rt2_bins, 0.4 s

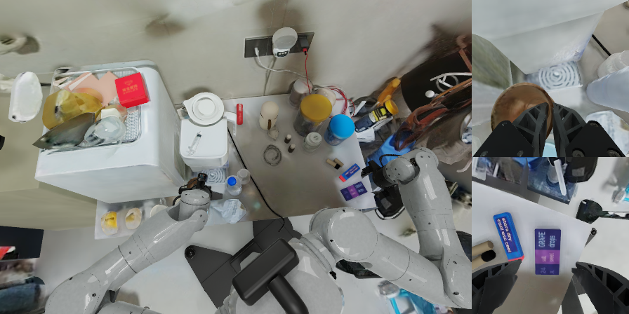R -10 -537 103, 0 0 -100, -96 26 0, 68. L 370 -15 135, 39 -28 -88, -70 -71 -8, 2. Camera 124 19 1033, 28 -21 -94, -61 -79 0

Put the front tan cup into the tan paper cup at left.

0 128 128 128 128 128 128 34 128 127 115 128 127 130 198
